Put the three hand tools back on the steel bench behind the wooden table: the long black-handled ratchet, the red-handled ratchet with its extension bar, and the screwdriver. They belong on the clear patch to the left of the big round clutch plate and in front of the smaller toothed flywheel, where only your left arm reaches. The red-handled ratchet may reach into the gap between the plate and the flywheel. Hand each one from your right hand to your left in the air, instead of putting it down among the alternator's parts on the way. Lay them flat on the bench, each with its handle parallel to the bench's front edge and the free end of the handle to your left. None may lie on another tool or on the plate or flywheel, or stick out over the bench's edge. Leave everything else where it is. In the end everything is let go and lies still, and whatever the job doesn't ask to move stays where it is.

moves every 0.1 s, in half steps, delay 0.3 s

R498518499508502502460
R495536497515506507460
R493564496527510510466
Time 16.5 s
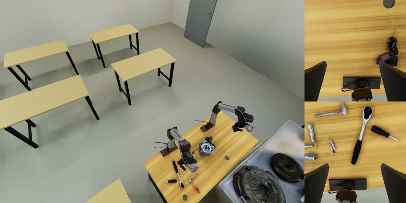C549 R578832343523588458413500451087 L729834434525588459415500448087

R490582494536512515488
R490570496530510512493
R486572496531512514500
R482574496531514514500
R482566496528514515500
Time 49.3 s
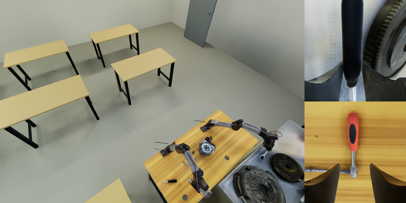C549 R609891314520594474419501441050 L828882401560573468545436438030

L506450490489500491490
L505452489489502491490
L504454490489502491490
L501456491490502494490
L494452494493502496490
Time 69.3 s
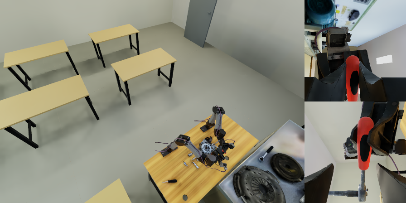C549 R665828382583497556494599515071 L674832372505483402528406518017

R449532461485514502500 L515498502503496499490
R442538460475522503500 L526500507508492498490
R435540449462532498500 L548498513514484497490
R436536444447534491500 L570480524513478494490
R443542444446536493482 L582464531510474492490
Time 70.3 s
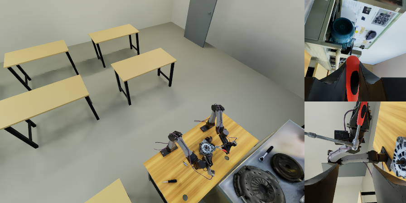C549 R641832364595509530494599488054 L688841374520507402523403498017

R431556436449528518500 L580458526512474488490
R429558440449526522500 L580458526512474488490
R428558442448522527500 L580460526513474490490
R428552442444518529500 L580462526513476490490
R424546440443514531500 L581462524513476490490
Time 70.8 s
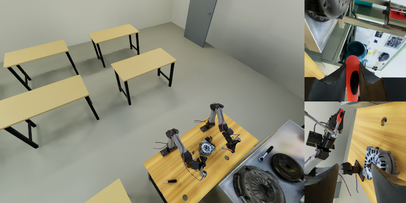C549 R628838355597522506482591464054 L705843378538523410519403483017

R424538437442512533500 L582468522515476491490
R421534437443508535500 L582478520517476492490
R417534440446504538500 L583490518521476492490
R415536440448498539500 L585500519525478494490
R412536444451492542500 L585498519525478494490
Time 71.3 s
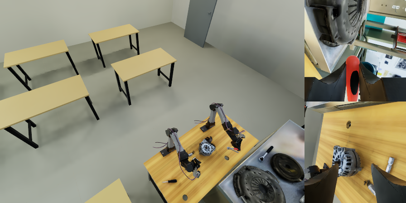C549 R614847348591539488461574445054 L721843383553536423519407470017

R437530454464492532500 L558488512513484494490
R438536452467488534500 L558488512513486494490
R427544455474486538500 L567496518519484495490
R414548452474482543500 L583502521525480497490
R409550449472478546500 L588506521527480498490
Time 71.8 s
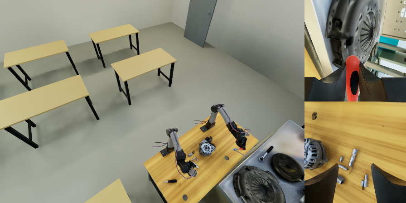C549 R600851341581554478449547427054 L736847387563548439523413456017

R407550452473474544500 L588504521527480498490
R406550454476470544500 L588504521527480498490
R430540464482478533500 L562496514517486496490
R429540466486474531500 L561500516518488497490
R423542472490470531500 L566504519522488499490
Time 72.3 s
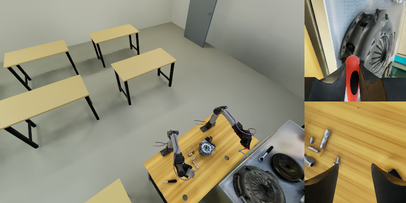C549 R585859336568570478450523417054 L751852391568561458531425442017

R432538473491476525500 L559500515517490499490
R428542472493470526500 L566508519520488498490
R423542476496466526500 L569512521525488501490
R435538476496472521500 L559504515519490500490
R431542479498468522500 L566510519521488501490
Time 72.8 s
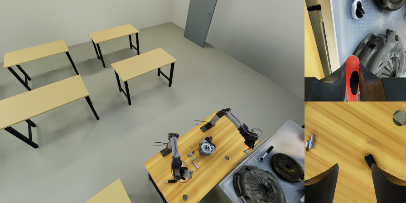C549 R573864332557580482461507408054 L763856394569567473538435434017

R424540482503464523500 L568512523524488503490
R434536481503470518500 L561506516519492500490
R430544480502468520500 L566514522521490501490
R425544484504462521500 L569518526526490504490
R433538487505470519500 L561510519521492501490
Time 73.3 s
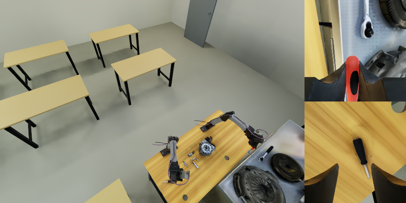C549 R561869329549587490480501402054 L775860397567573489545448428017

R439556488506472518500 L562520517521492501490
R448566494507474516500 L555522517521492501490
R449574495508476514500 L558522512519494500490
R460564501510482511500 L543520515514494499490
R474562512513490506500 L533520511508496498490
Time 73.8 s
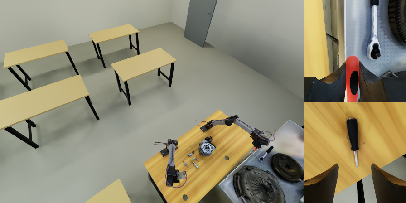C549 R551875327539592498499498400054 L787866400564577504551461424017

R484560514512496503500 L525516509507498497490
R490560517513500501500 L523516505
R493556519514502499500 L523518505
R494552517514502499500 L520518505
R496550518514502499500 L516518508
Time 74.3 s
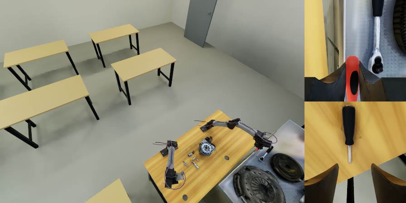C549 R547882324533594499509496401054 L793871400563577510554466423017

R496550518515502498500 L516518508
R496550518515502498500 L516520508
R497548517515502498500 L515522509
R497544520515502498500 L513518510
R497540520514502499500 L510512511
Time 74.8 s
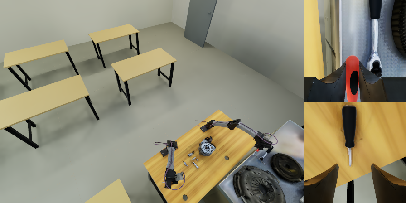C549 R547885325533594500509496401054 L796874399564576509553465423017

R496538518513502498500 L505510510
R494536517513504498500 L505510510
R494534517513504498500 L505510510
R496532518513502498500 L505510510
R496532518513502498500 L505510510
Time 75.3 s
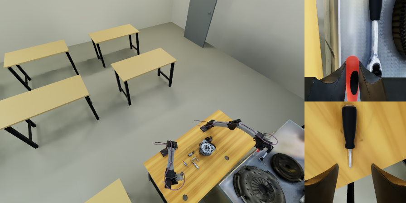C549 R547887325533594500509497401054 L797875399564576509553465423017

R496532518513502498500 L505510510
R496532518513502498500 L505510510
R496532518513502498500 L505510510
R496530518513502498500 L505510510
R497526512513502498500 L505510510
R498518508508502498500 L505510510
R497512505 L505510510
R495508504 L505508510
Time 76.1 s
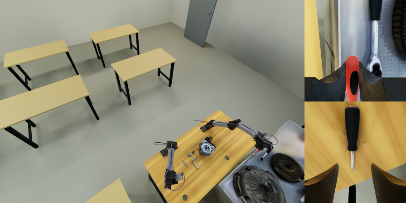C549 R547889326534594502509499400054 L797875399564576509553465423017

R497510505 L504506509
R497510505 L504506509
R497510505 L505506508
R496510507 L504506509
R496508507 L505506508
R496508507 L504506509
R497508505 L505506508
R495510504 L504504509
R495510504 L505504508
R497510505 L505504508
R499528506 L520522505
R501548506504504500500 L534538502
R502544508507504500500 L531532503
R504546512508504498500 L530532504
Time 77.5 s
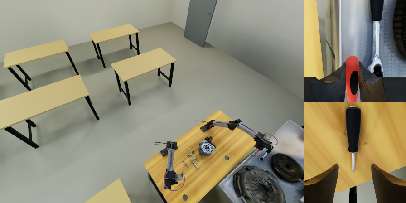C549 R547890326534594503509500400054 L797876399564576510553466422017

R504544509507504500500 L529522499
R504546512507504500500 L529518494
R504536512508504498500 L520512498
R506532513508504498500 L514514499
R506528509507504500500 L513512498
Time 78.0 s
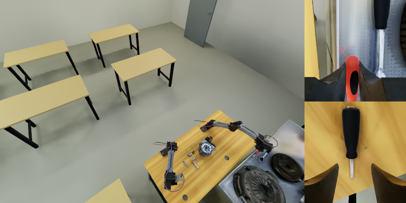C549 R547897326533594502509499400054 L802884399563577512554467422017

R508530510507504500500 L511512497
R508530510507502500500 L508518502
R508528510507502500500 L505526503
R508528510507502500500 L503534507504500505490
R508528510507502500500 L500538507505500508490
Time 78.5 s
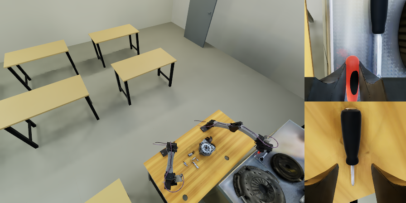C549 R547901326533594502508499400054 L805886398565575511553465423017

R507522511507502500500 L500534507504500505490
R505518510507502500500 L499522506
R504514509506502499500 L498518508
R504512509506502499500 L494518510503500507490
R504512509506502499500 L493518512505500508490
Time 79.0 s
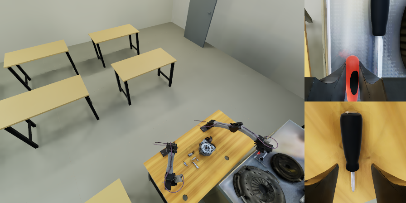C549 R548904326533594502508500400054 L807888398565575511553465423017

R504512509506502499500 L494518510505500508490
R504512509506502499500 L494516510503500507490
R505512508506502499500 L495516509504500505490
R505510508 L495516509504500505490
R503510507 L495516509
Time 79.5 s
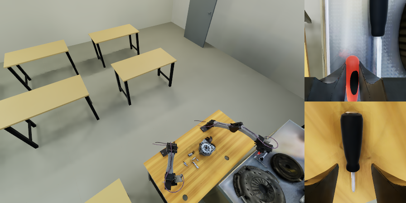C549 R548904326533594502507500400054 L807888398565575511553465423017

R503510507 L495516509
R503510507 L495518509
R503510507 L495516509
R505510508 L495518509504500505490
R503510507 L495516509
R503508507 L495516509504500505490
R504506505 L495516509504500505490
R504506505 L495516509
R504506505 L495516509
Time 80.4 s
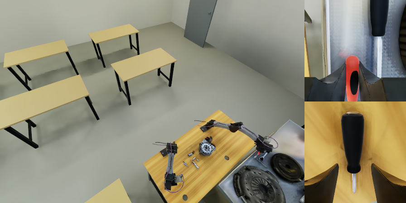C549 R548905327534594503507501400054 L807888398565575511553465423017

R502506504 L495516509
R502506504 L495516509
R502506504 L495516509
R502504504 L495516509
R502504504 L495516509
R503504502 L496516507
R503504502 L496516507
R503504502 L496516507
R503504502 L496516507
R503502502 L496516507
R503502502 L496516507
R503502502 L496516507
R503502502 L496516507
R503502502 L496516507
R503502502 L496516507
R503502502 L496516507
R503502502501500498460 L496516507502500504515
R503502502501500498460 L496516507502500504515
R502500501500500500463 L495516509504500505513
R502500501500500500479 L492520514505500508500
R502500501501500498479 L493520512505500508500
R502500501500500500479 L491520511505500508500
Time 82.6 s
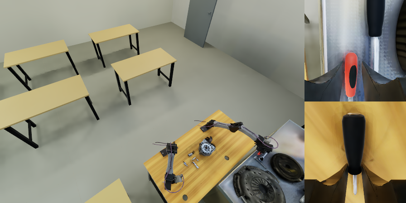C549 R548906327534594504507502400022 L807888397566574510553463424029

R502486501503500499490 L491510511503500507500
R502472501 L488500512501500506500
R502444497503502499490 L485482509498500503500
R502418482498502499490 L480462509494500501500
R525390482495510497490 L461438506488504497535
R548372490493516493490 L448414501480506490535
R568378497490520489490 L437408496477508488520
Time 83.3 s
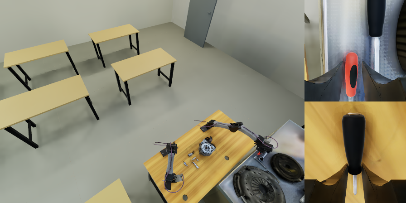C549 R548903330534593510506509401022 L807888397566575510553463424030

R573388496487524487490 L437414492475508487500
R575404504491526485490 L432426484474510489500
R555426506492522486490 L444446484481510493500
R557426507492522486490 L445452487481510493500
R563420508492522486490 L443452486479510492500
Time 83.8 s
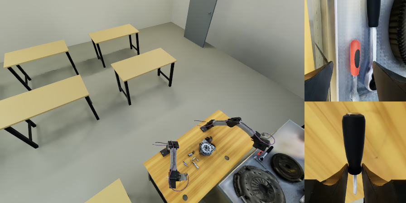C549 R558887332538592510499511401022 L799878400570571501549453427064

R576414514493522484490 L433446487477512491500
R560422509493520484490 L446446485479510492500
R560422509494520482490 L445444487479510492500
R565422512497522482490 L441450489479510492500
R578416518498520480490 L429450489477512491500
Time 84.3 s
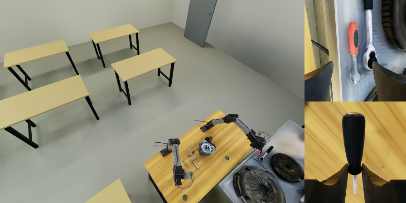C549 R570878335543590507488513402022 L790873398573568491543444429064

R563424513497518482490 L442452488481510493500
R564422514498518480490 L444452489481510493500
R568422519501518479490 L441456489481510493500
R580416523503518476490 L430458492480512495500
R564424518499516478490 L442458490482512496500
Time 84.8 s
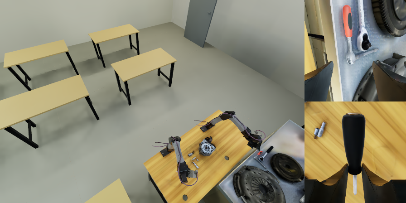C549 R581871338550587506479518404022 L781867397576562480536435433064

R564422518502516478490 L442456490480512495500
R570422520505516477490 L440458491480512495500
R584416524507516474490 L426462490480516495500
R566426519505514477490 L442462490483512497500
R567426518506514475490 L441464492483514497500
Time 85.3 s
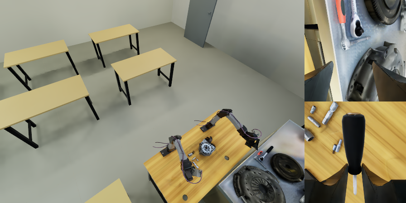C549 R593864342556583507473527408022 L772862396577557471530428438064

R573424519507514476490 L437466492482514498500
R586420525511512474490 L425466492480516497500
R567430520509510477490 L440466491482514498500
R567434520514510478490 L440466494482514498500
R574438522518510478490 L438470495484516499500
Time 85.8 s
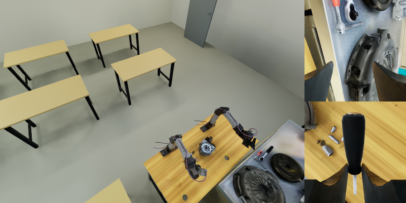C549 R607858347563577510468537413022 L762858395575553461524422442064

R588434526522510476490 L427470493482518498500
R567444520518508478490 L441470492484514499500
R566446522521508480490 L440472494486514501500
R572442523524508480490 L435476495486516501500
R588438528528506477490 L424474493483520501500
